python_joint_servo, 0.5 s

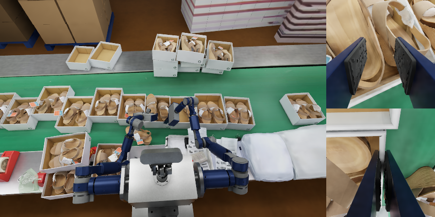R joints -47 104 88 -68 16 106 109, 503 -54 97, 2 42 -91, -100 6 0, 2. L joints -108 -119 120 -100 6 84 -15, 551 30 138, 53 -50 -68, -38 -86 34, 30. Camera -175 10 1300, 56 -3 -83, -5 -100 1
right.servo_j([-0.825, 1.815, 1.541, -1.194, 0.275, 1.845, 1.903])
right.gripper.move(0.002)
left.servo_j([-1.881, -2.077, 2.103, -1.750, 0.110, 1.470, -0.264])
left.gripper.move(0.030)

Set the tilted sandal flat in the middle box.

right.gripper.move(0.000)
left.servo_j([-1.829, -2.074, 2.124, -1.734, 0.126, 1.424, -0.264])
left.gripper.move(0.023)
